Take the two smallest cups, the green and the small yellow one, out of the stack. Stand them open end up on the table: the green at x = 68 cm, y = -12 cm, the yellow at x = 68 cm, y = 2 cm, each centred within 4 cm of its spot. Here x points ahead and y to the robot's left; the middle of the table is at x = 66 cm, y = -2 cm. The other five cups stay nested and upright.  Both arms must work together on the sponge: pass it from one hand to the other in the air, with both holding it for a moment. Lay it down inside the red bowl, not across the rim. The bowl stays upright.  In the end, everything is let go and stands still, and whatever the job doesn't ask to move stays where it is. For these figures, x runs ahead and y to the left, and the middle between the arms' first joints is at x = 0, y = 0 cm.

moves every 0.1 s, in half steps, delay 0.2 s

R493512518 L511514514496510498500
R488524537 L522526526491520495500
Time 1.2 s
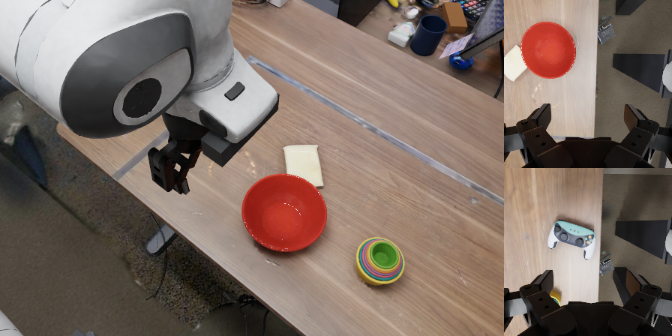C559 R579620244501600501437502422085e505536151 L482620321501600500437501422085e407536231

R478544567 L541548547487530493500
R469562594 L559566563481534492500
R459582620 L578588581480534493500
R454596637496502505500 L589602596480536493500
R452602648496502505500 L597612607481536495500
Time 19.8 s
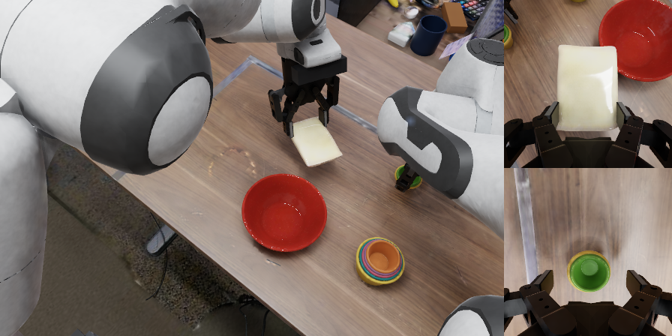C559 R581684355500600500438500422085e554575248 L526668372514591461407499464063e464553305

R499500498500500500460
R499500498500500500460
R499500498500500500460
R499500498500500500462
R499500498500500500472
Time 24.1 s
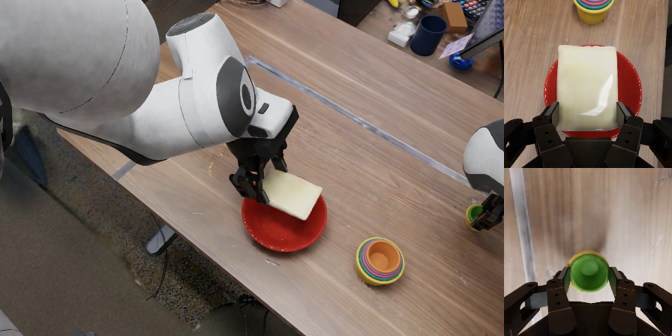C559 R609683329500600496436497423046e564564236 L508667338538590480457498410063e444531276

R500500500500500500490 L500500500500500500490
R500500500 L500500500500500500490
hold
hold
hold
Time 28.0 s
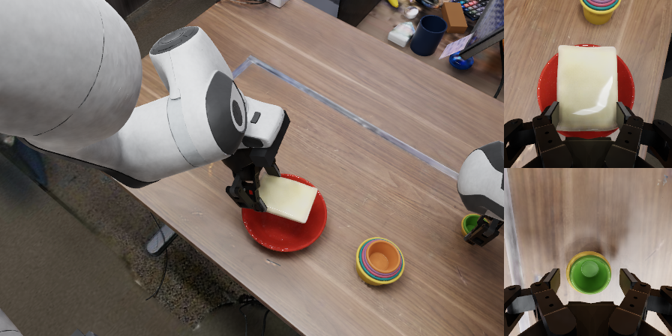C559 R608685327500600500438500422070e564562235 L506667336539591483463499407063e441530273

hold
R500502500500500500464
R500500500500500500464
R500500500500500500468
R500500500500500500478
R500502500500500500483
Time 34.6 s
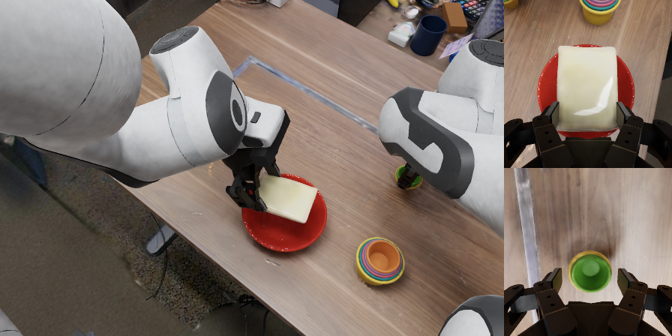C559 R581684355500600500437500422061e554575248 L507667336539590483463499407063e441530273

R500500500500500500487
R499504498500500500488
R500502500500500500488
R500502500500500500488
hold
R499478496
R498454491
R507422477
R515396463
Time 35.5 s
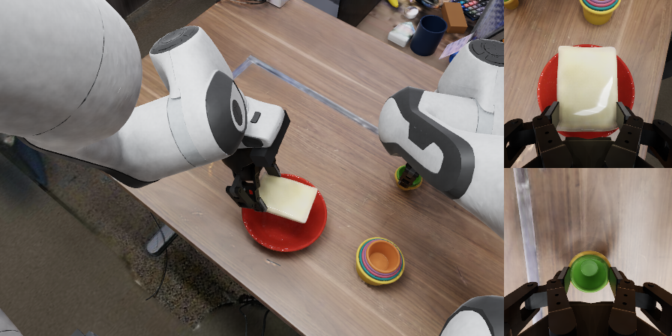C559 R581683355500600500438500422046e554573247 L507667336539590483463499407063e441530273

R558414435
R596442411
R624482395
R637512389
R608548414501496504490
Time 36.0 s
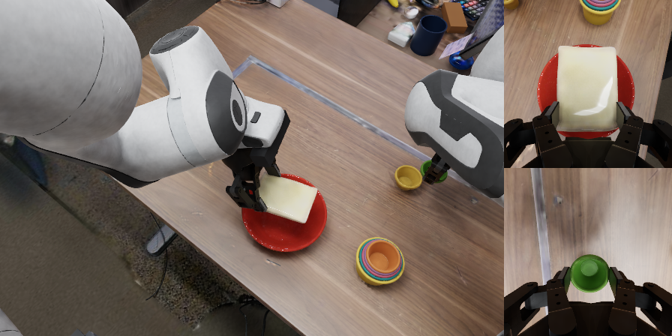C559 R593669345502600499436501423046e556564241 L507667336539590483463499407063e441530273

R576572444504496505490
R533580477505494504490
R505582504505494504490
R496564518507496502490
R498546524507496502490
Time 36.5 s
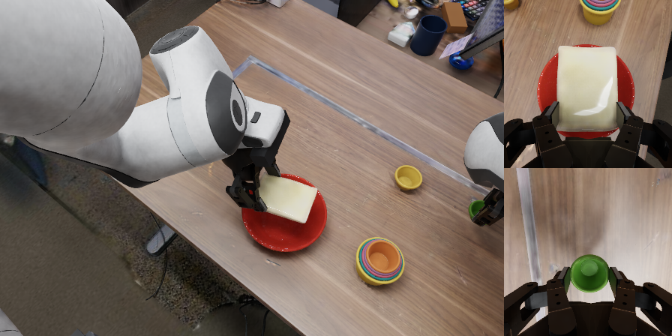C559 R609680330501600496436498423046e563563236 L507667336539590483463499407063e441530273

R504530522507496502490
R507522522508496501490
R509516521508496501490
R509512521506496501490
R507512520506498501490
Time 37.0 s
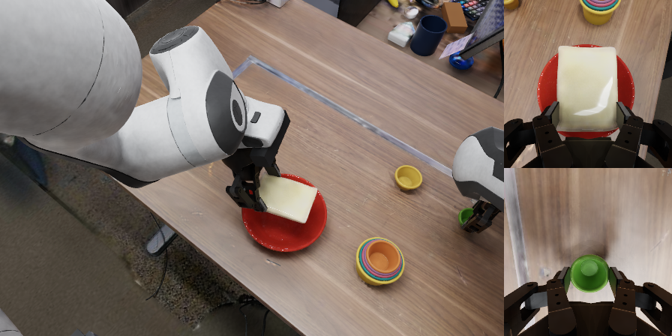C559 R607685331500600497437498423046e564565237 L507667336539590483463499407063e441530273

R507512520506498501490
R507512520506498501490
R508510517506498501490
R507508515
R504504512
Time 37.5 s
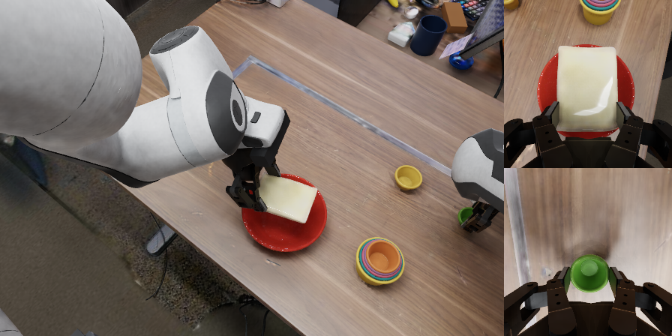C559 R608686331500600498437499422046e564566238 L507667336539590483463499407063e441530273

R503502510
R502502506
hold
hold
hold
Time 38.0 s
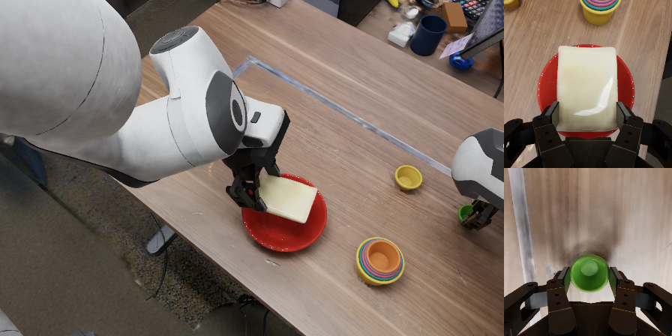C559 R608686333500600500438500422046e564567238 L507667336539590483463499407063e441530273

hold
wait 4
R499502498498500501524
R500502497498500501524
R499478498498500501523
R499452498500500500514
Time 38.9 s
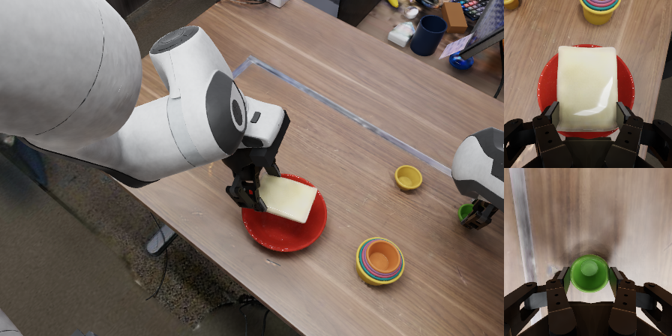C559 R608687333500600500438500422056e564567238 L507667336539590483463499407063e441530273

R493410500501498502505
R486378495
R441364490500494507515
R398364485504490512515
R352392478505486516511
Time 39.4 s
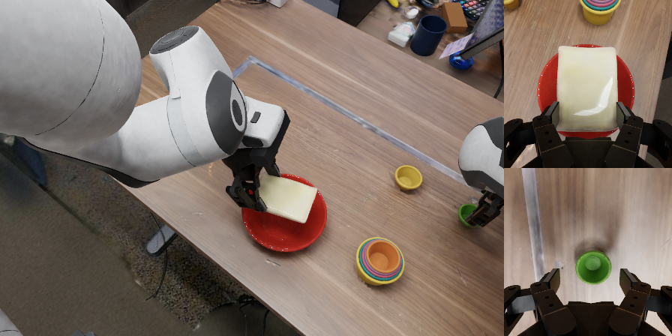C559 R609677335500600502438501422074e562563236 L507667336539590483463499407063e441530273

R326420465505486516500
R316440455504486515500
R317450452504486515500
R322452453507486512500
R326452455510486513500
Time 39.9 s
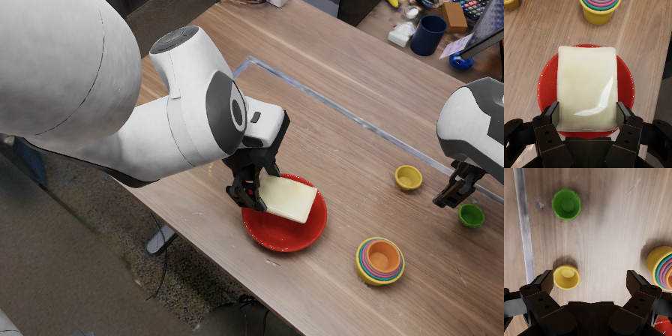C559 R580663337487599505445497417085e554552230 L507667336539590483463499407063e441530273

R329454455511486511500
R332454455510486510500
R333456457510486510500
R333458457510486510500
R344476461510486510500
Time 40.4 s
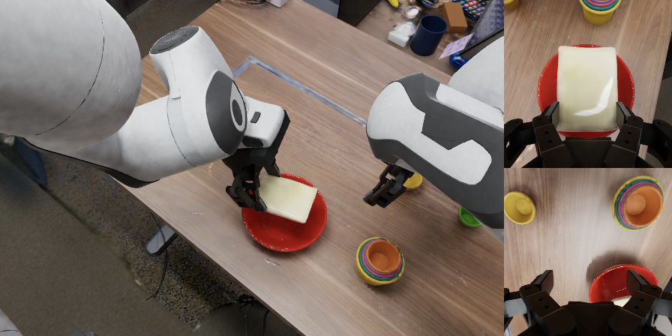C559 R546656335475596509452496412085e546544224 L507667336539590483463499407063e441530273

R354492464512488509500
R391526470512488509500
R425550475510488510500
R460556478506490505500
R479556486505492504500
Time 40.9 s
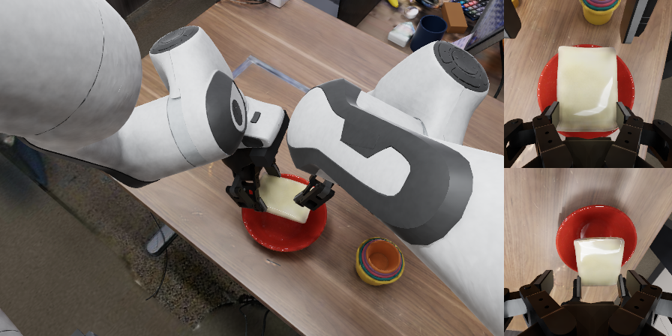C559 R519655334465593513460498408085e540541222 L507667336539590483463499407063e441530273

R487538490504496502500
R488522491
R490508490
R491500489
R491498489
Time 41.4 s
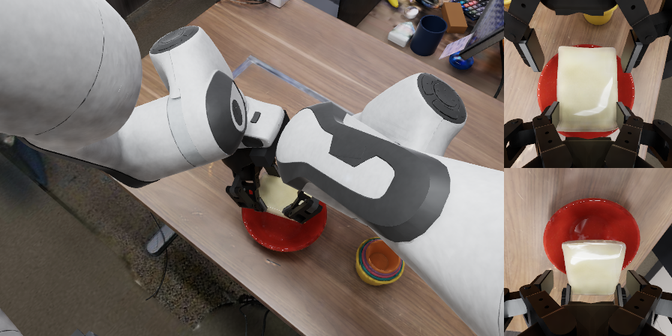C559 R517662334463592514462498407085e541543225 L507667336539590483463499407063e441530273

R493498488
R495498486
R499500486
R503498488
R503496490
